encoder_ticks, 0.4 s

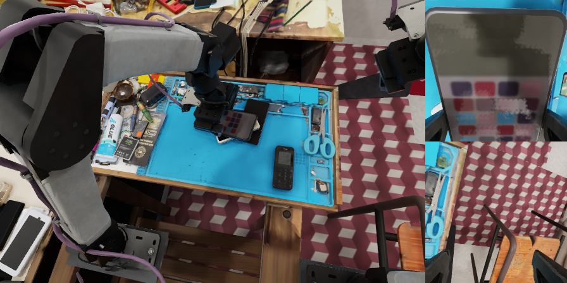R joints 4 97 91 -71 13 -15, 356 -263 213, 24 -21 -95, 26 -93 27, 68. L joints -24 117 77 -47 13 -102, 329 63 36, -4 -22 -98, 98 -21 1, 77. Camera 51 -2 560, 37 14 -92, 17 -98 -8
2093,3147,3082,1241,2197,1880,68,1776,3374,2922,1508,2191,885,77

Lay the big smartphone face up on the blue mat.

2093,3147,3082,1241,2197,1880,69,1773,3328,2942,1434,2165,1045,64
